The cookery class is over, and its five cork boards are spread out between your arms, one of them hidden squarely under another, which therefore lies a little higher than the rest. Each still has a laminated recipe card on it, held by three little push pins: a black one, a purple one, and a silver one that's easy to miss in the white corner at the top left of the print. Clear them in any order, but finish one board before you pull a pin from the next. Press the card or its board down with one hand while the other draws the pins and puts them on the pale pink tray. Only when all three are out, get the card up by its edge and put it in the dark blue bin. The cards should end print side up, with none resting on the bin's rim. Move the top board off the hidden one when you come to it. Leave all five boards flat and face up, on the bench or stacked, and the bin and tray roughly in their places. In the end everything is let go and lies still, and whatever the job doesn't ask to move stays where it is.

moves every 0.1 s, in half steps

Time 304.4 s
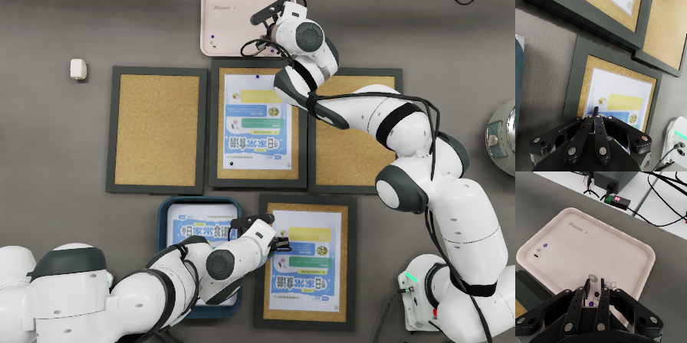C585 R506811387474588539584500555026e590722269 L516812225542590508588457518000e423670207

L496512500
R502500496 L496512500
R502502496 L496512500
R504488494 L496512500
R504474492 L496512500
R510448484 L496512500
R516426476 L496512500
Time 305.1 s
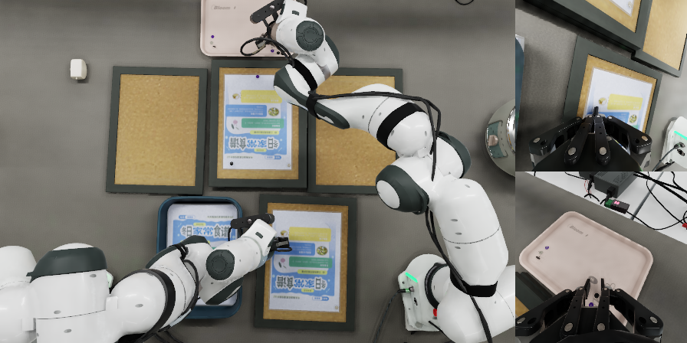C585 R505808387474588540583500555026e590720269 L516812225542590508588457518000e423670207

R522424466 L496512500
R530434458 L496512500
R530458460 L496512500
R528480466494504500500 L496512500
